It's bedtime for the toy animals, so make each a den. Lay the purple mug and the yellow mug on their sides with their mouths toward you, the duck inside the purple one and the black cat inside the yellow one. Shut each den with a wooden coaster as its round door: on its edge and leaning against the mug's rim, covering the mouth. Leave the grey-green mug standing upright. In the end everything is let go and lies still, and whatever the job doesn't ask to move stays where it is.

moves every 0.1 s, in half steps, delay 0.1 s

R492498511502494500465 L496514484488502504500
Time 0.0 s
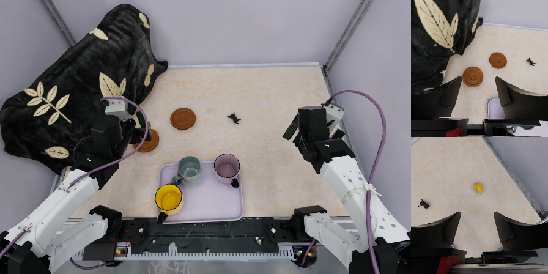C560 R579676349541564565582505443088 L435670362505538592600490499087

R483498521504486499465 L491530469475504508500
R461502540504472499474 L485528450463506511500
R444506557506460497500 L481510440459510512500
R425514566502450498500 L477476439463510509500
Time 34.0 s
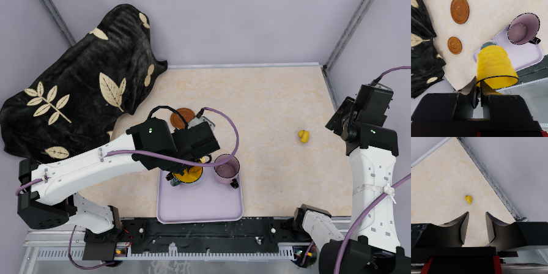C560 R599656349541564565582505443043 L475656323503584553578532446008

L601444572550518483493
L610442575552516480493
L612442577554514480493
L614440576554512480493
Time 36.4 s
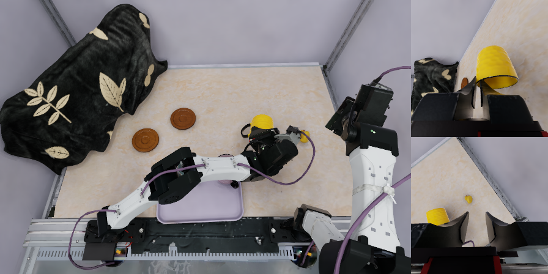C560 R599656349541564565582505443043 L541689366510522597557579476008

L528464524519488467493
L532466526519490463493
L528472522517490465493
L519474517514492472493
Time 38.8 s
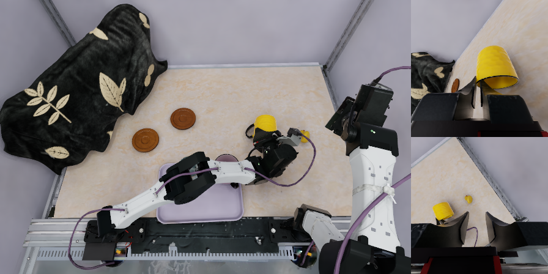C560 R599656349541564565582505443043 L545697370505513599566574487008

L502494498
L502494498
L502496498
L502496498
L502496498
L502496500
L500496500
L500496500
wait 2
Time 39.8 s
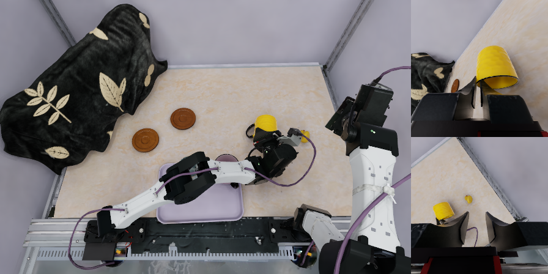C560 R599656349541564565582505443043 L546697371506513599566574486008

hold
L498496500500500498527
L498496500500500498527
L498498500500500500524
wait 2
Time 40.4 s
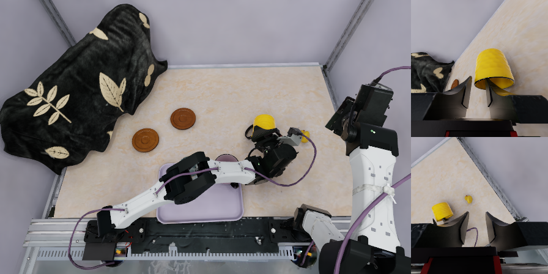C560 R599656349541564565582505443043 L546696371506512599567573487034

hold
hold
hold
hold
L494498489500498500500
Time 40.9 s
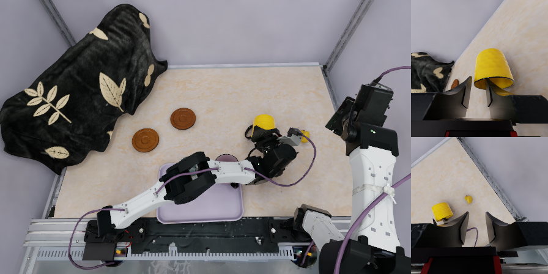C560 R599656349541564565582505443043 L546697371506512599567573486034

L491494481499494496500
L486492460499494496500
L484480444501494494500
L488470431502496498500
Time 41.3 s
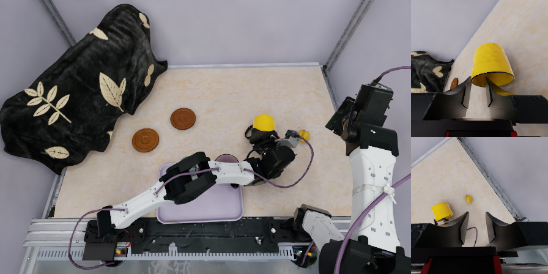C560 R599656349541564565582505443043 L544700369505514599565575486034

L495458426502500500500
L498458446494504501500
L493466465486506504500
L489476481480510505500
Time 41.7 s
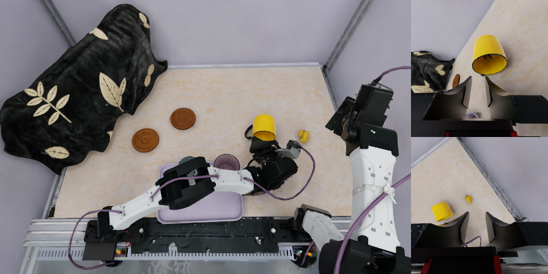C560 R599656349541564565582505443043 L543698360508516598563576483034

L490486487477514507500
L469464496469520509500
L451438507461524508500
L426416519456528504500
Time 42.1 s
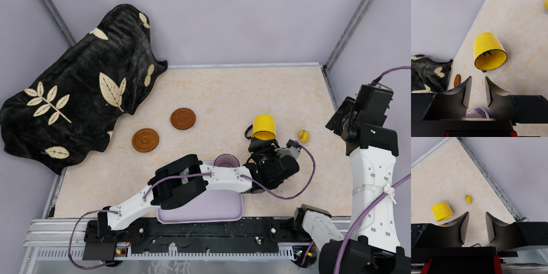C560 R599656349541564565582505443043 L541696357514528595557576470034

L412400533454528501500
L410424531456526500500
L416458520458528506500
L426490509461528512500
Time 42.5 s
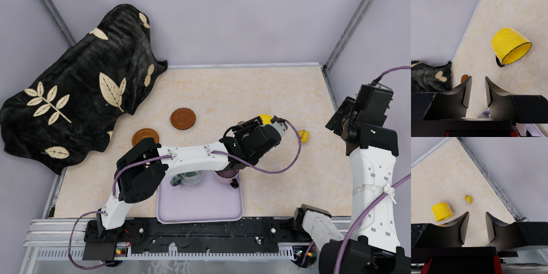C560 R599656349541564565582505443043 L527678364523544587555567451034

L426508505462530516500
L426504507464530513500
L425492509467528509500
L419488516469526507500
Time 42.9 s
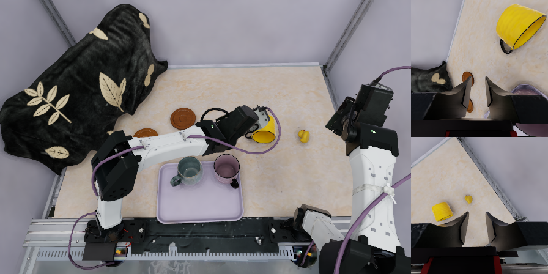C560 R599656349541564565582505443043 L514678367529560574547559434034

L419490514471526506500
L421498512471528508500
L421508510469530509500
L423512509469530507500
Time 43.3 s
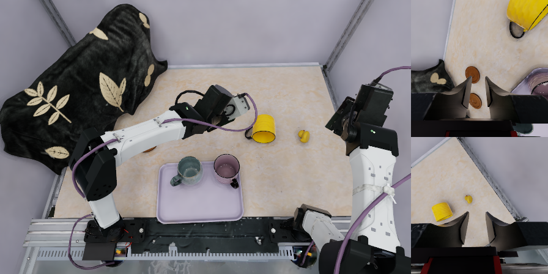C560 R599656349541564565582505443043 L500675372532570564541550424034

L425514509471530506500
L426518509471530506500
L428518508472530504500
L431518510472530504500
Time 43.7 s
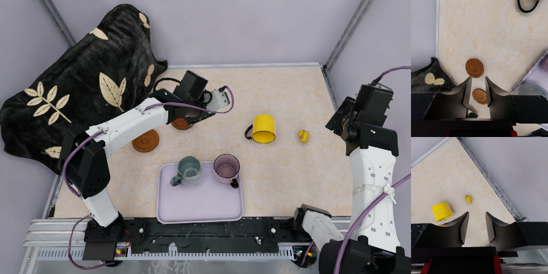C560 R599656349541564565582505443043 L485678376534580550533539414034

L458506506482524501500
L465508511482524499500
L462518516480524501500
L451530521476526501500
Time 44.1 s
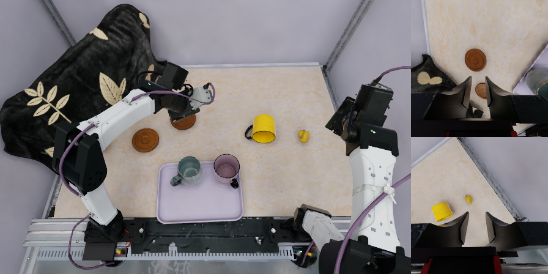C560 R599656349541564565582505443043 L474680378535585540527531409034

L460534520478520501500
L458550514476520503500
L463556511474522504500
L460560516472524502500
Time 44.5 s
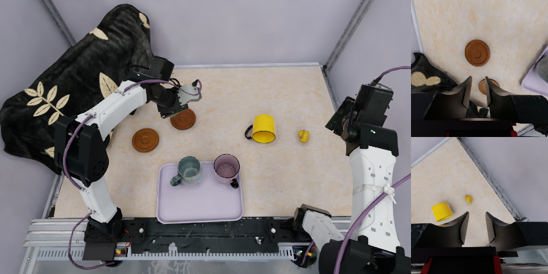C560 R599656349541564565582505443043 L464684382535589530522523405034

L470548515478518501500
L466556513476516501500
L475556506476518500500
L479558509476520500500
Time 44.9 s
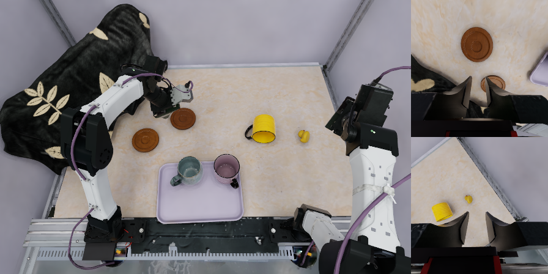C560 R599656349541564565582505443043 L456691386534592520518515403034

L481562507476518500500
L484546500480514499500
L494536503485510496500
L501528504489506496500
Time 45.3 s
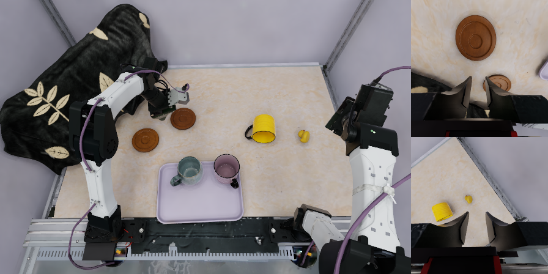C560 R599656349541564565582505443043 L451698388533594511513507401034

L503528510489504496500
L503530510489504496500
L503530508489502496500
L501530506489502496500
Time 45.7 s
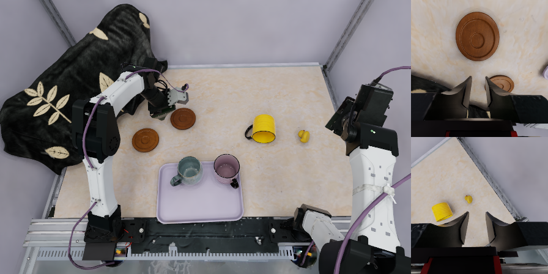C560 R599656349541564565582505443043 L451700390533594510513506401034

L501528506491502495500
L503526508491502495500
L505524503491502495500
L507520503491504495500
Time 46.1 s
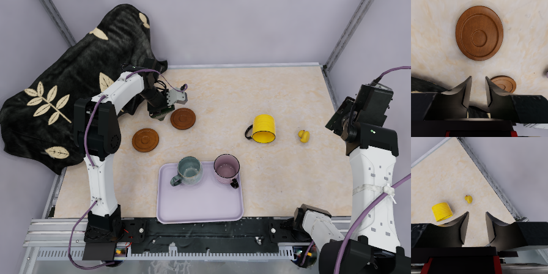C560 R599656349541564565582505443043 L449703391532594509514504401034

L508516499493504495500
L510514499493504495500
L510514497493504495500
L510514497493504495500
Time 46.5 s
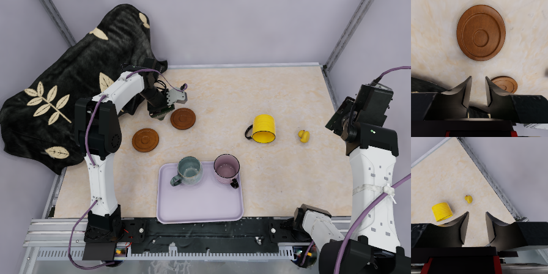C560 R599656349541564565582505443043 L449703391532594509514504401034

L507514495493504495500
L505510495493502497500
L504504497
hold
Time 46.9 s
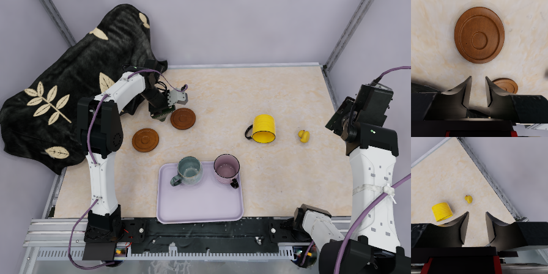C560 R599656349541564565582505443043 L450705391534594506513501401034

hold
hold
hold
hold
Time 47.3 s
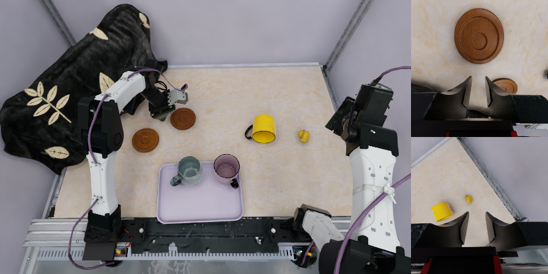C560 R599656349541564565582505443043 L450705391535594505513501401034

hold
L502508514508498499506
L506514529514494496506
L506514525514494496505
L502524512508494499500
L499530496500494500500
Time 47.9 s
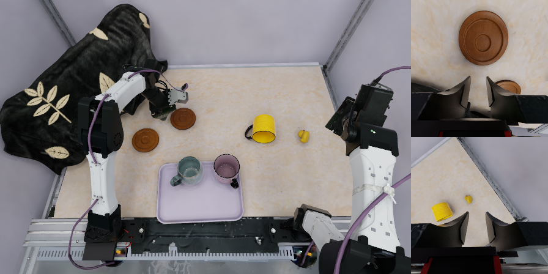C560 R599656349541564565582505443043 L451706394535593509513504401039

L499530490
L498528488
L498528488498496500500
L499520492
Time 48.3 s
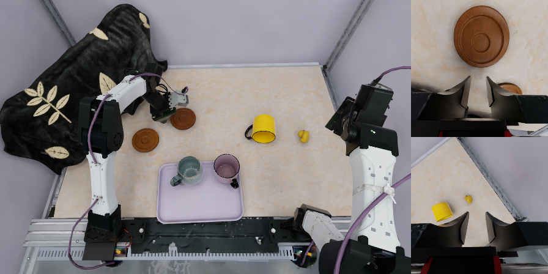C560 R599656349541564565582505443043 L451710392535593507514503401039

L499516494498496500500
L499518492
L498522488496496501500
L498522488
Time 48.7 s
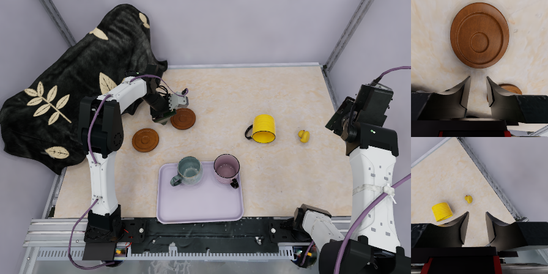C560 R599656349541564565582505443043 L451711391535593507514502401039

L499518492
L501514494
L501514494
L499514494
L499514494
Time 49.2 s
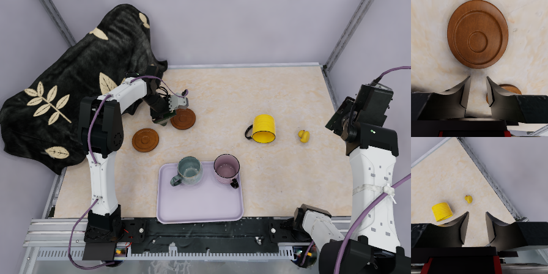C560 R599656349541564565582505443043 L450712391535593506514501401039

L499512496
L500506500
hold
hold
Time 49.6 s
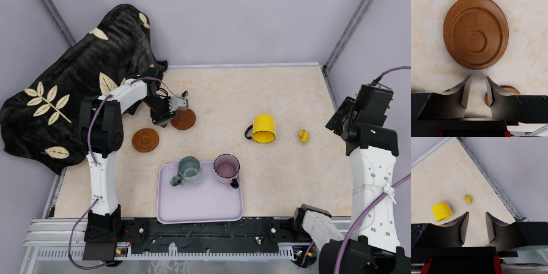C560 R599656349541564565582505443043 L450713390535594506516500401039

L500500498498500502500
L499498494
L502494498
L504490501498498502500
L515490504
L523490505
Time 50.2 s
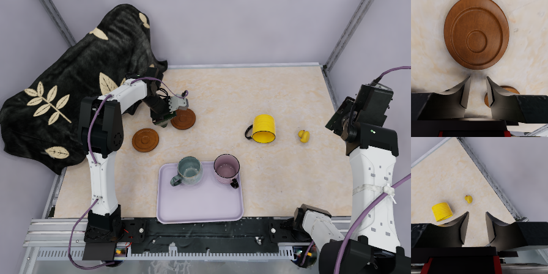C560 R599656349541564565582505443043 L450713390535594506517500401039

L535490507
L541490504
L549490505498500502500
L551490503
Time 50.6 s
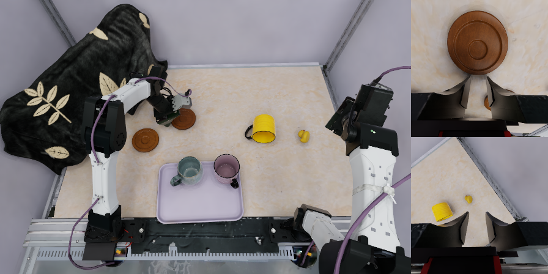C560 R599656349541564565582505443043 L455713391535593506517500402039

L559490505
L563490503
L549490503497498505500
L542490500497498507500
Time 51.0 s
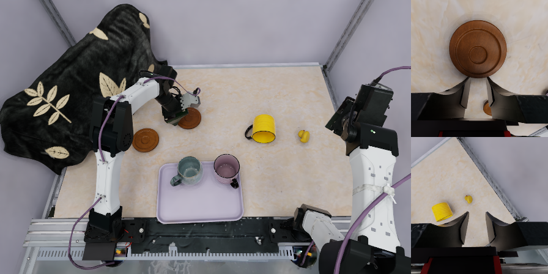C560 R599656349541564565582505443043 L463713392536593506517499402039

L535492501497498507500
L531490502497498507500
L528490500497500507500
L524490500499502506500
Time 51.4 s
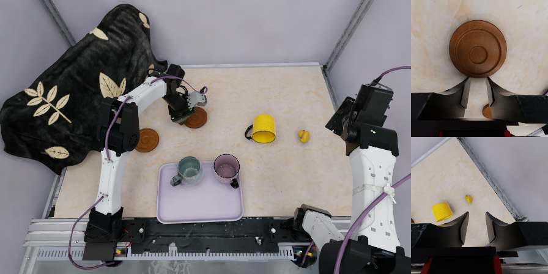C560 R599656349541564565582505443043 L469713393536593505518498402039

L518490501501502506500
L517490504503504506500
L517490506503504506500
L519490507505504503500
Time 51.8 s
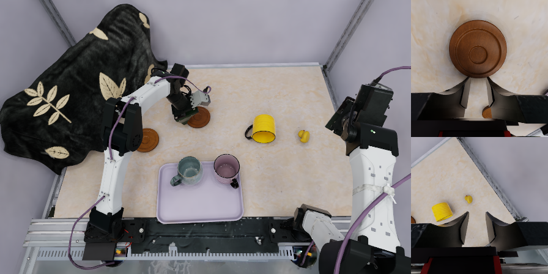C560 R599656349541564565582505443043 L472713393536593505518498402039

L519488505505504503500
L512488502503504504500
L509490505503504506500
L507488505503502506500
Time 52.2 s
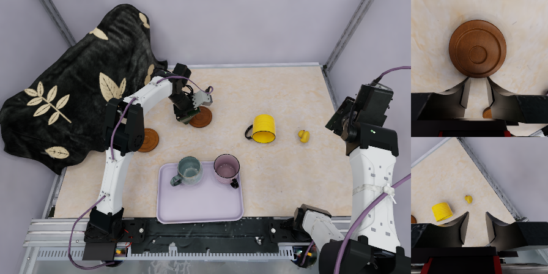C560 R599656349541564565582505443043 L474713394537593505517499401039

L506488501
L504490499
L504488499
L502490500
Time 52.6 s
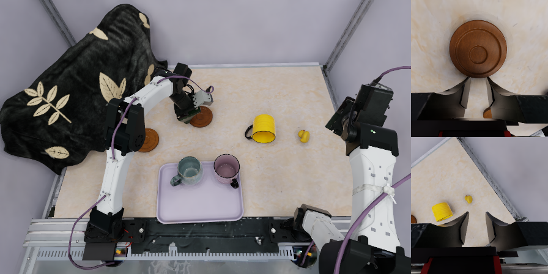C560 R599656349541564565582505443043 L474713394536593505517499401039

L500492500
L498498500
hold
hold
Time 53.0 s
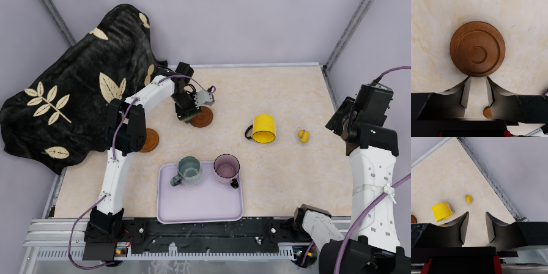C560 R599656349541564565582505443043 L475712394534594506516500401039

hold
hold
R500500500500500500540 L495496497500502498480
R502500500500500500540 L491492493498502500480
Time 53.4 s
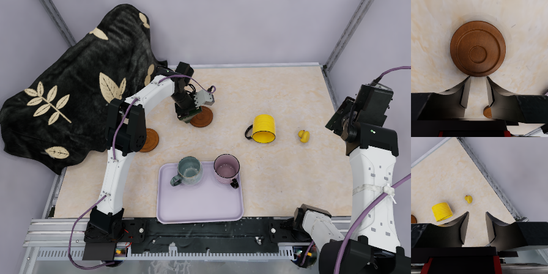C560 R599656349541564565582505443049 L475712394534594506516500401037

R500500500500500500533 L480480485494502501485
R500500500500500500506 L471466478492502501500
R492500501 L468442476492500501500
R486500502496500503500 L471418478494502501500
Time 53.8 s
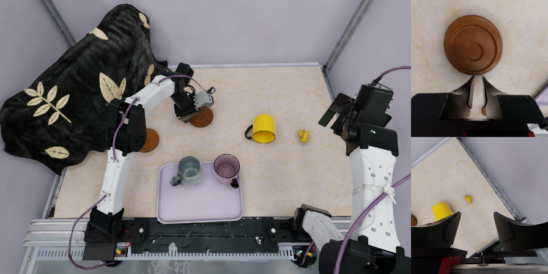C560 R599656349541564565582505443086 L473712391532595502516496401020

R464496513497500505500 L490398499499488490500
R441490525497498507500 L509388517503476479500
R424480535501496506500 L511406517500468474500
R425474537503496504500 L507430509494466473500
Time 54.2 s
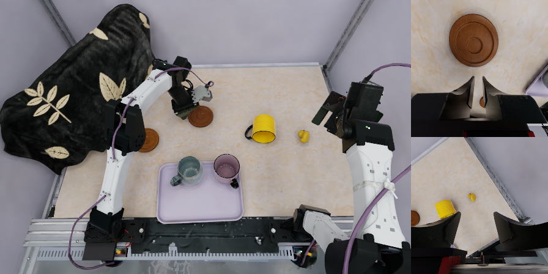C560 R593657351536566566585506447086 L473704392533594502521495402020

R427472537503496504500 L502446502490466473500
R453478525 L503448504495474477500
R453482525502500502500 L507448505497474476500
R447486524502500502500 L509446509499474476500
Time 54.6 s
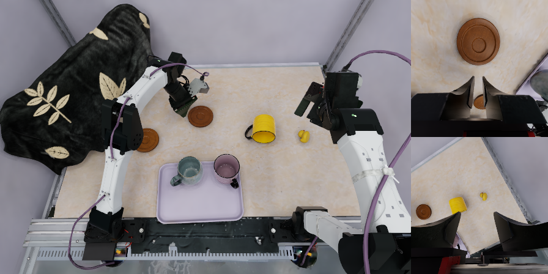C560 R581654358530566568588509453086 L472702392539592502534487407020

R430482532502494502500 L510444513498470474500
R444484528 L508446513500476476500
R446486530502498502500 L506444515500474474500
R444488528502498502500 L507444517500472474500
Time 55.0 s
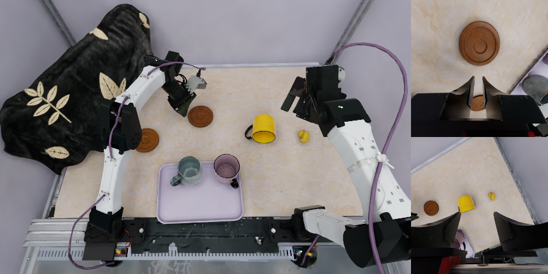C560 R570653363525567570590510459086 L472701393543590502545481413020

R429486537502494502500 L507444517500470472500
R442486529 L506446513502476475500
R442490531502498500500 L506446513500476474500
R440492531504498501500 L506446515500474474500
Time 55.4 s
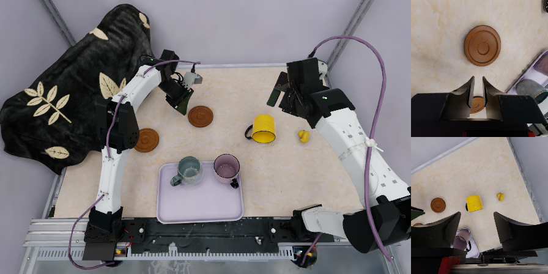C560 R560653368519567571593512464086 L472700394547588505554475420020

R427492537504494501500 L506448515500470472500
R442494531 L504450514502476475500
R440492535506496501500 L504448516502474475500
R437492540508496503500 L507446519504474473500
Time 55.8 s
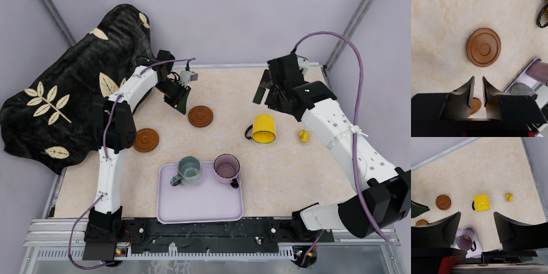C560 R549655372515569571594512469086 L472700395552585507562468429020

R424490546508494503500 L507446519502472471500
R437492540508496503500 L504448516502476475500
R437496540508496503500 L503448520504476475500
R435500540508496503500 L503450518502474473500
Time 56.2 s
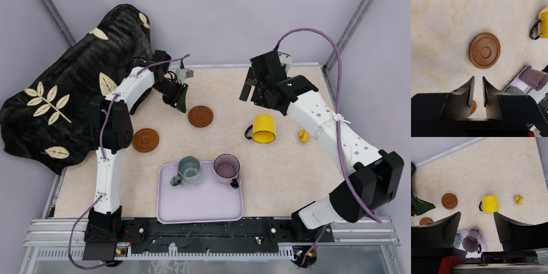C560 R539657377510569571596513474086 L471699396555583510569462439020

R422500546511494504500 L503450518502472471500
R433498540509496505500 L503448520504478475500
R435504538509496505500 L503448522506476475500
R435504540509496505500 L505448521506476473500
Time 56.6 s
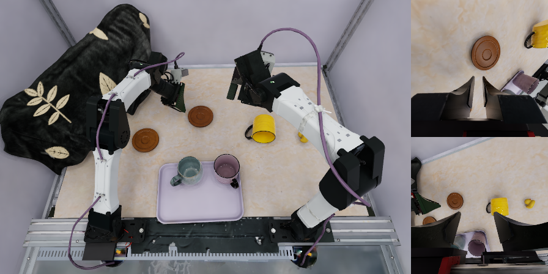C560 R529660381506569572597514479086 L471700397558580514574455450020

R422508546511492506500 L503452518504472471500
R434506536509494505500 L503448520506478475500
R434514536509494505500 L501450522506476475500
R433516536509492507500 L503450524506474475500
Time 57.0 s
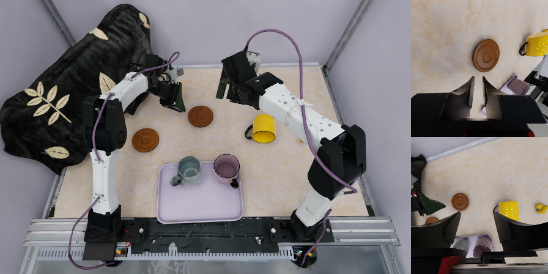C560 R520664386503569573597515483086 L470700398561577518576448461020

R420520544511490508500 L503454520504472473500
R432516534509492507500 L501452520506478475500
R432524532507490507500 L499452522506476475500
R430524532509490509500 L499452522506476475500
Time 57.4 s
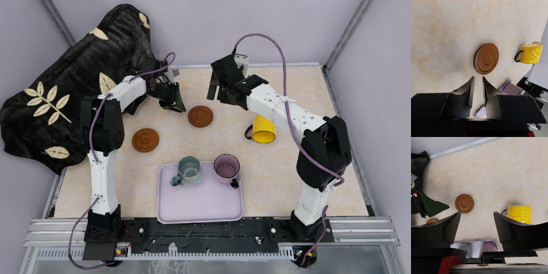C560 R512671391499568573598515486086 L470702398563574522577442474020

R421530538510488511500 L499456520506472473500
R434522530509490509500 L501450520509478476500
R435532528507488507500 L501454522508478475500
R437534527509488507500 L502454526508476475500
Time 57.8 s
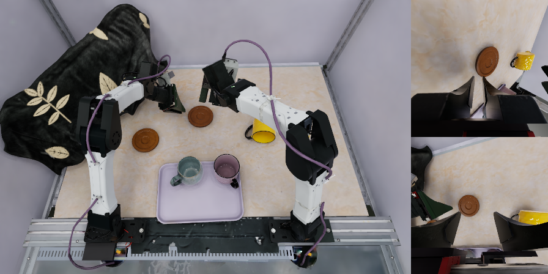C560 R505678394495568574598518490086 L470704399564572527576437487020

R432544532509486509500 L499458522508472473500
R432560530507484507500 L495468509505478479500
R435566526507484505500 L492470499506486483500
R443560523507486505500 L491470495506492487500
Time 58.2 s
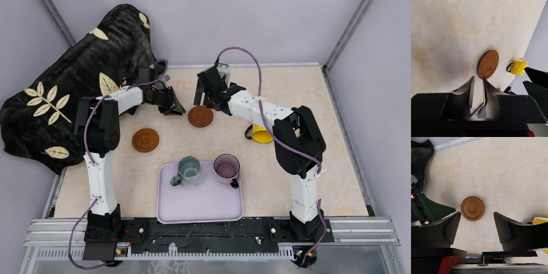C560 R498687398491567574598520494086 L469707399565570531573432500020

R452544517509488505500 L491468495509496491500
R464538505504490501500 L494460501511500490500
R475534498502492498500 L497454507515500492500
R484536490497492496500 L497450510515502492500
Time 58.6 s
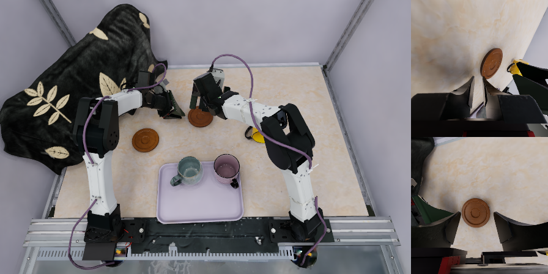C560 R494695401487565575597522497086 L468709397564570530573432504020

R488540488495492495500 L497450510515502492500
R492542485495494493500 L497450508515502492500
R492540485495494493500 L497450508515502492500
R494538485495494493500 L499454508515500492500
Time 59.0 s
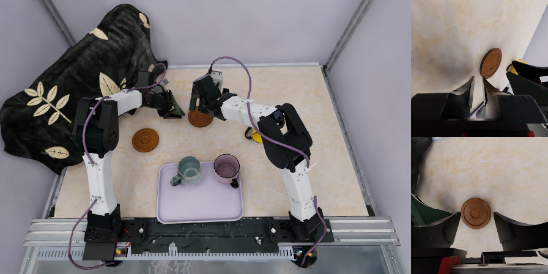C560 R493698401487566574598521498086 L468708397565570531572431504020

R494536485495494493500 L501468506511502494500
R494536485495494493500 L503488504505502495500
R494532485495494495500 L502506500
R492526485497494494500 L500512498
